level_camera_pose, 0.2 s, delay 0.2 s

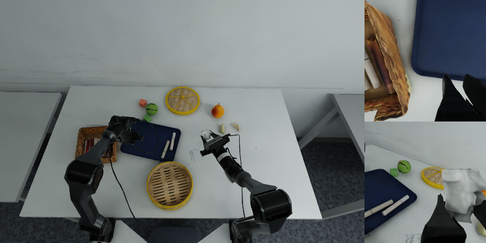R 130 863 478, -42 23 88, 87 -15 46, 43. L -247 946 487, -1 99 13, 100 2 -10, 23. Camera 1045, 1 84 54, 100 -2 0
R532716369458523588587485546043 L438736372499599513600502490023

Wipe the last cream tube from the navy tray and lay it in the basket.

R532716369458523588587485546038 L457737372501599514599501483023
